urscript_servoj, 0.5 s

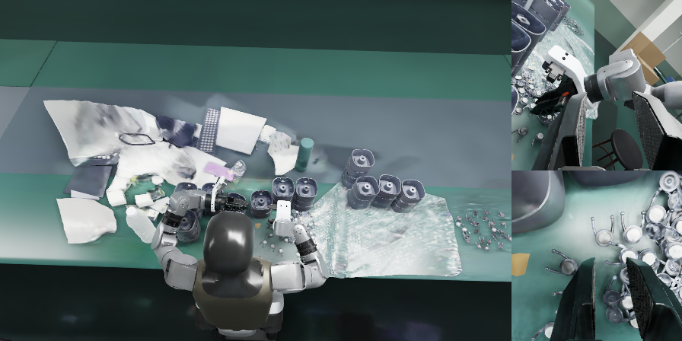R joints -22 -33 10 -21 112 60 -87, 259 -145 37, 46 -3 -89, -6 -100 0, 21. L joints -46 38 -10 -4 -74 68 -45, 249 -14 213, -7 -100 -6, -76 2 65, 32. Camera -197 -50 1141, 53 0 -85, 3 -100 2
servoj([-0.3856, -0.5803, 0.1792, -0.3692, 1.9493, 1.0529, -1.5141]) # right
rq_move(189) # right
servoj([-0.8050, 0.6650, -0.1745, -0.0773, -1.2948, 1.1794, -0.7893]) # left
rq_move(155) # left

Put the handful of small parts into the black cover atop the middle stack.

servoj([-0.4195, -0.5687, 0.1800, -0.3436, 1.9619, 1.0580, -1.5310]) # right
rq_move(192) # right
servoj([-0.8485, 0.6405, -0.1974, -0.0703, -1.2867, 1.1879, -0.7899]) # left
rq_move(159) # left
